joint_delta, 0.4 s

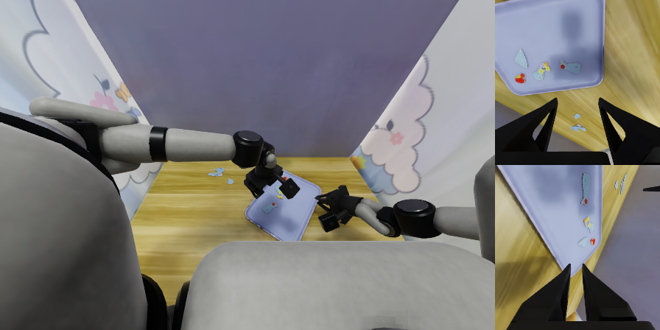R joints -37 92 -82 -131 -43 7 3, 356 -189 76, 58 45 -68, 54 41 74, 19. L joints -65 42 -82 -127 -22 35 -74, 371 13 121, 0 0 -100, -72 69 0, 68. Torso joints 579. Base. Camera 64 61 560, 69 1 -72, 0 -100 -1

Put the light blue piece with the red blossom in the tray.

R500500500500500500500501 L498501501496502500497501 B500500500
